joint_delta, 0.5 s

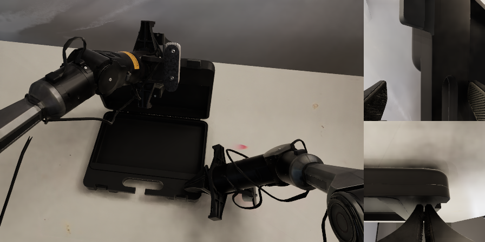R joints 18 120 -58 76 49 46, 310 -29 44, -1 76 -65, -100 -1 0, 0. L joints -25 111 -91 -3 23 74, 501 52 228, 72 -35 -60, -64 -1 -77, 77. Camera 13 -43 736, 56 7 -82, 12 -99 0

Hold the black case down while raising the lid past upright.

R495512512487476496500 L536646282512611513499
